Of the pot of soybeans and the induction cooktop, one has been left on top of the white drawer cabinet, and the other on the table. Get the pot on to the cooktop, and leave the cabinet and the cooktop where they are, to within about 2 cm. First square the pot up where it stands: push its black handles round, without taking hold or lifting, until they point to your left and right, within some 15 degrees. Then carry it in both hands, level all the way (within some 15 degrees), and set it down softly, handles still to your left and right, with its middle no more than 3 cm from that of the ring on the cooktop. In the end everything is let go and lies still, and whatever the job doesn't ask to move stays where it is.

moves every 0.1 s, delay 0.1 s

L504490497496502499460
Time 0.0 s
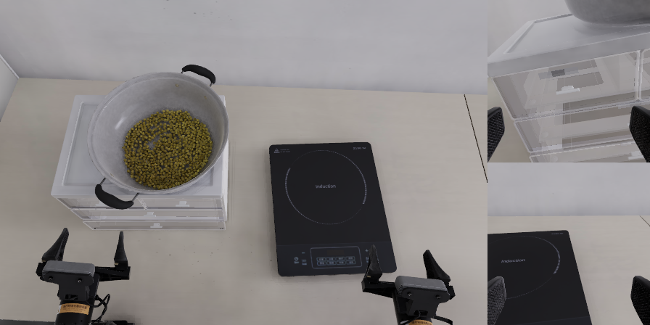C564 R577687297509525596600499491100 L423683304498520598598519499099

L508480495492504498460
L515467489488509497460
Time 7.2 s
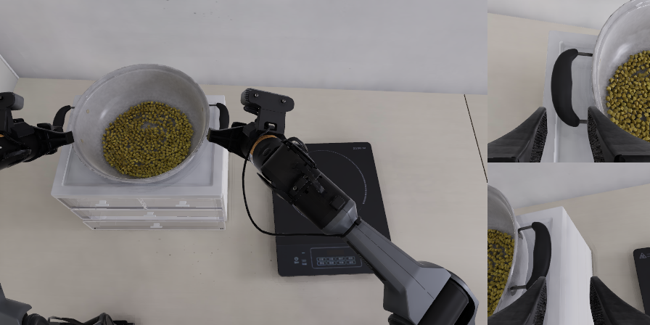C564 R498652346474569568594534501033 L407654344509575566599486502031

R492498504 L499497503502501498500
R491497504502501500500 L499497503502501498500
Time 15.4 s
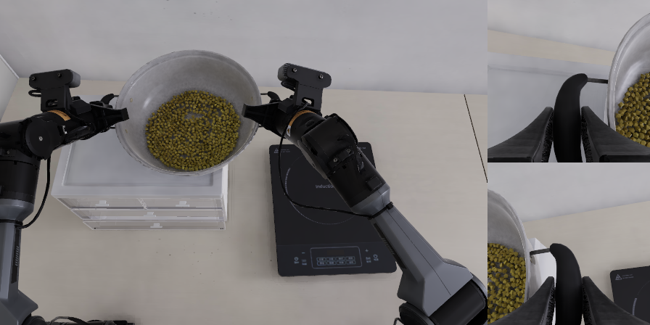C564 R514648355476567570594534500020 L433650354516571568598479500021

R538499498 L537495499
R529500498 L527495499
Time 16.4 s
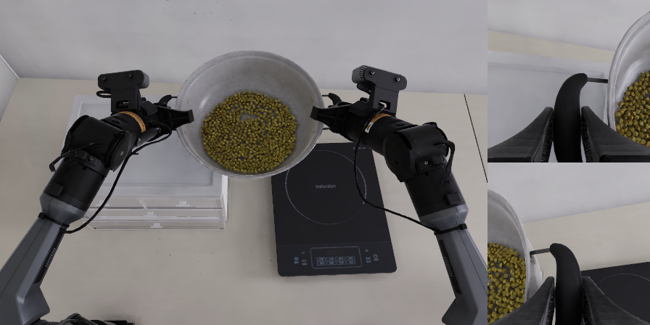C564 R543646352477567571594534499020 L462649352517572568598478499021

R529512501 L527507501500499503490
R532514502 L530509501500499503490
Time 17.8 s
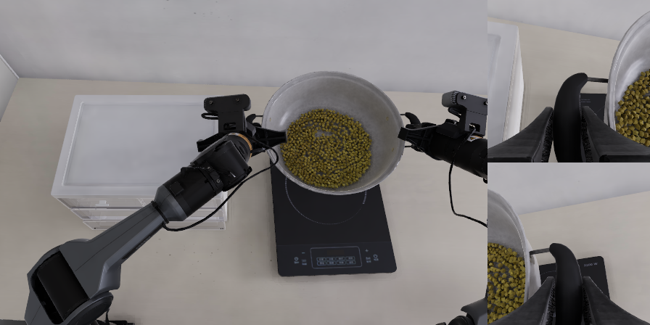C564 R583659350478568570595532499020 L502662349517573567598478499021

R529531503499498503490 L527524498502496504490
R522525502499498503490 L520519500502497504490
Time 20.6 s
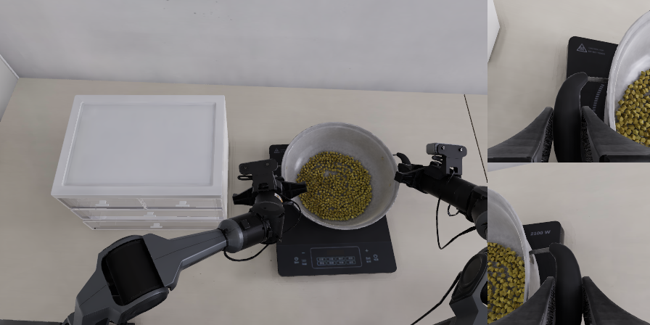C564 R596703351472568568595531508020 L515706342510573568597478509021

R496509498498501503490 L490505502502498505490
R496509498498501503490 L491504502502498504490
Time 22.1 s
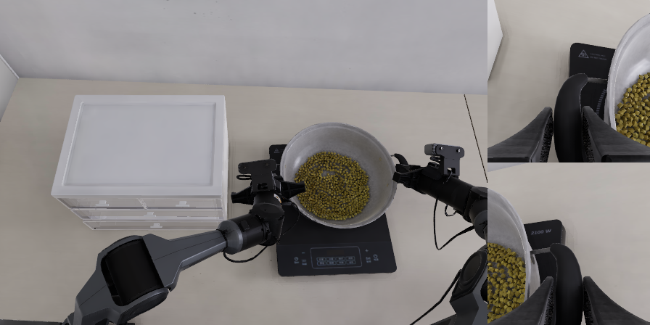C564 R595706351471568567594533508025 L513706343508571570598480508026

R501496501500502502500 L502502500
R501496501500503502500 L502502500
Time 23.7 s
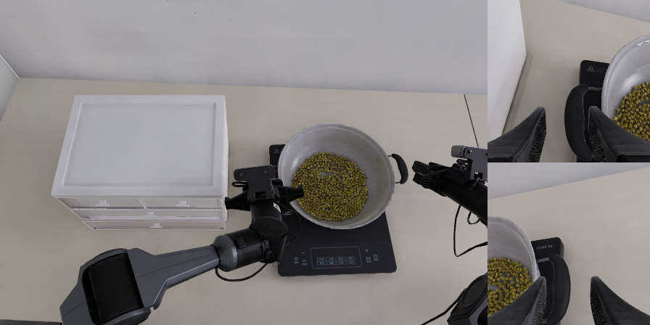C564 R601691347474560575594533506034 L509694337501565576598486511033

R499494499 L506484501503502495500
R499495499 L506484501503502495500
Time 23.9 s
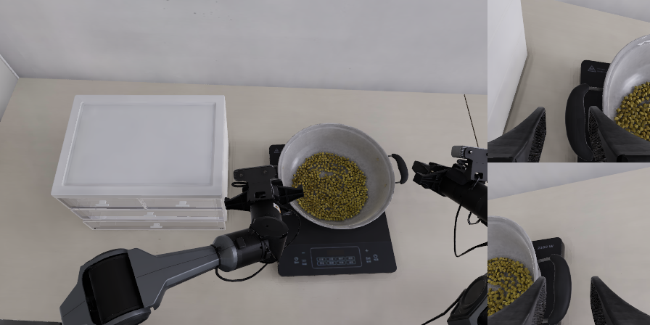C564 R601691347473560575594533507034 L509694337501565576598486511033

R500497500 L506486501503502496500
L506491501502502497500
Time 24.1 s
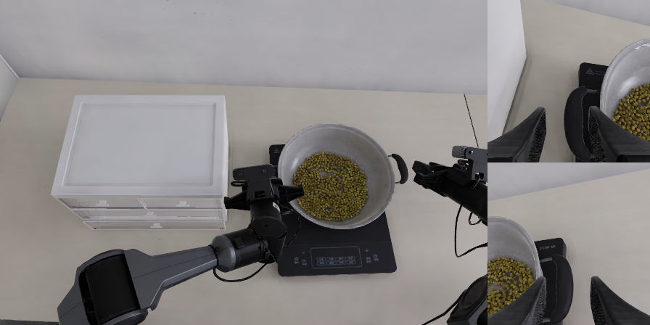C564 R600690346473560575594534507034 L509692337502564577598484511033

L505495501
L504497500
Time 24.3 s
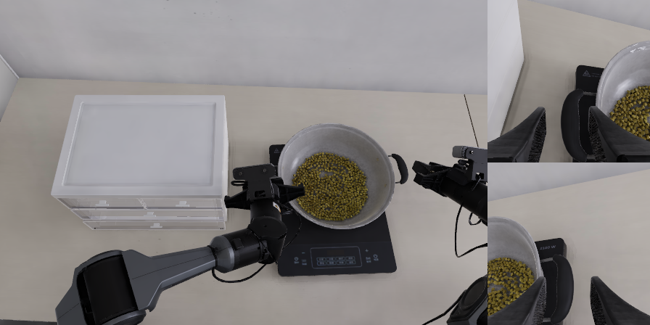C564 R600690346473560575594534508034 L510691337503563578598483509033

L503498500
L501498501
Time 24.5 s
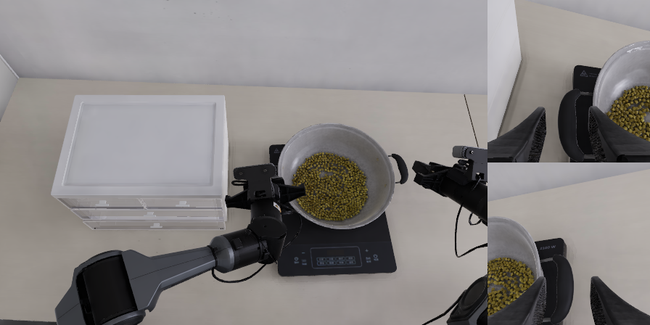C564 R600690346473560575594534508034 L510691337504563578598482509033

L501499501
hold
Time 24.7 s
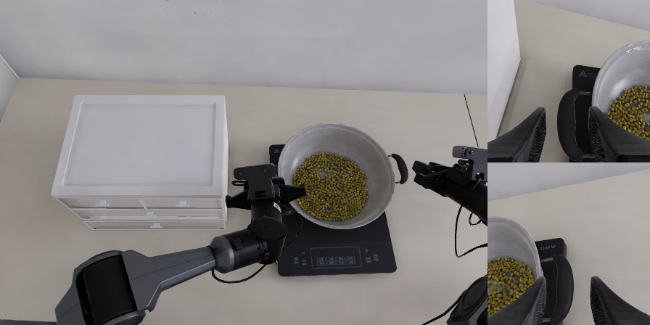C564 R600690346473560575594534508034 L510691337505563578598482509033

hold
hold
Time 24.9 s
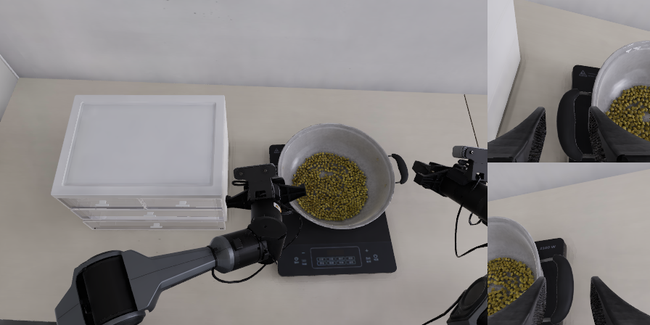C564 R600690346473560575594534508034 L510691337505563578598482509033

hold
hold
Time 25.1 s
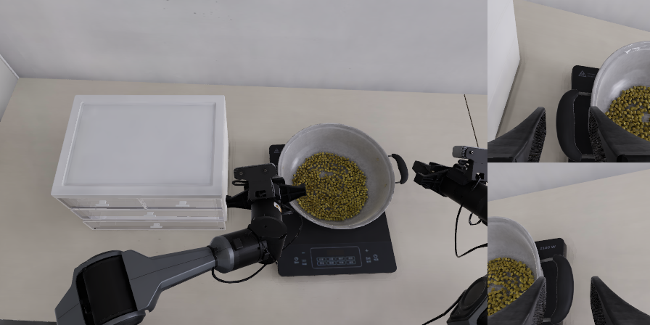C564 R600690346473560575594534508034 L511691337505563578598482509033

hold
hold
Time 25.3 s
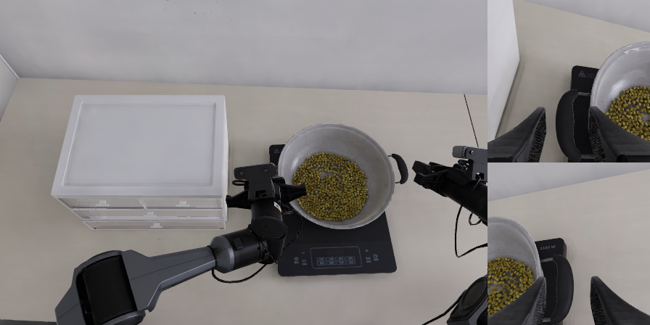C564 R600690346473560575594534508034 L511690337505563578598482509033

hold
hold
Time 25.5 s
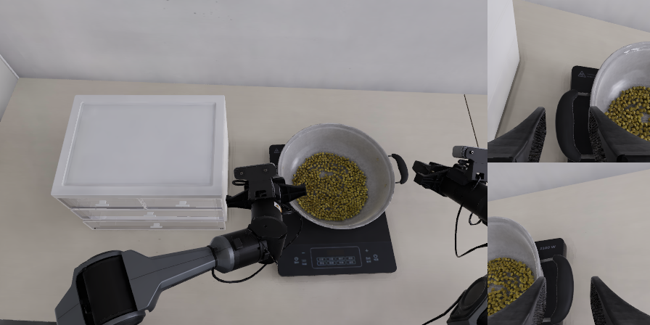C564 R600690346473560575594534508034 L511690337505563578598482509033

hold
hold
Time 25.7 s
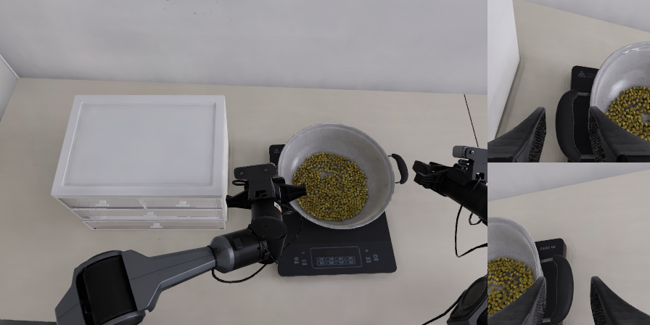C564 R600690346473560576594534508034 L511690337505563578598482509033

done
